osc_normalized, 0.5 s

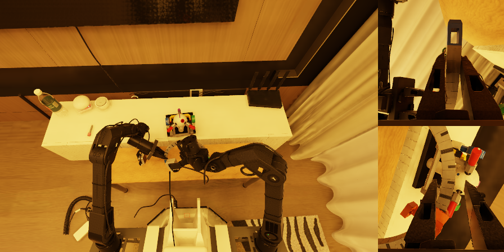R 339 23 185, 64 41 -65, 52 39 76, 28. L 319 102 89, -33 -85 -42, 84 -6 -54, 14. Camera 34 -14 982, 45 0 -89, -1 -100 0

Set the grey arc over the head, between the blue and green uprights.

[0.057, 0.034, -0.073, -0.003, 0.001, -0.001, 0.42, 0.000, 0.000, 0.000, 0.000, 0.000, 0.000, 1.00]
